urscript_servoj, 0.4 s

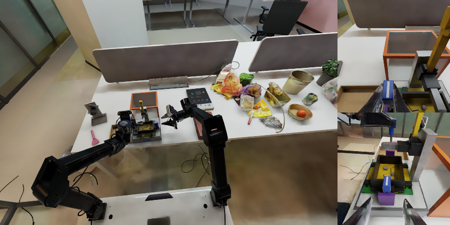R joints 11 127 96 -32 -69 -63, 442 -55 118, -2 95 -31, 100 3 1, 41. L joints -32 89 51 19 -32 -10, 434 141 182, 95 2 -32, 2 -100 0, 14. Camera -89 -68 831, 64 -3 -77, -9 -100 -3
servoj([0.1968, 2.2148, 1.6697, -0.5544, -1.2119, -1.0980]) # right
rq_move(137) # right
servoj([-0.5636, 1.5577, 0.8846, 0.3377, -0.5576, -0.1761]) # left
rq_move(215) # left

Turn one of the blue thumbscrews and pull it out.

rq_move(138) # right
servoj([-0.4053, 1.4890, 1.1191, -0.2616, -0.2958, -0.0875]) # left
rq_move(255) # left
